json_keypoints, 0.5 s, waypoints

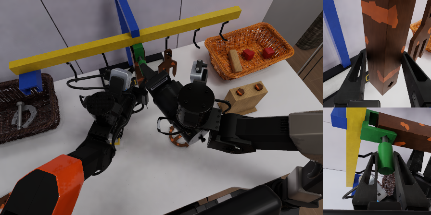R 377 -13 278, 97 24 -5, 1 -26 -97, 19. L 436 -14 196, 75 -66 -5, -66 -75 0, 42. Camera 89 50 655, 43 -16 -89, -34 -94 0
{"right": {"points": [261.0, -42.0, 284.8, 377.1, -7.9, 297.0, 377.4, -17.9, 259.3]}, "left": {"points": [346.1, 65.4, 202.0, 415.5, -37.1, 195.5, 456.4, 9.3, 195.6]}}

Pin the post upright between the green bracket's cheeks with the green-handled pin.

{"right": {"points": [276.2, -41.8, 283.3, 392.5, -10.5, 286.1, 392.6, -15.7, 266.8]}, "left": {"points": [346.1, 65.4, 202.1, 429.4, -21.4, 195.6, 442.6, -6.4, 195.6]}}
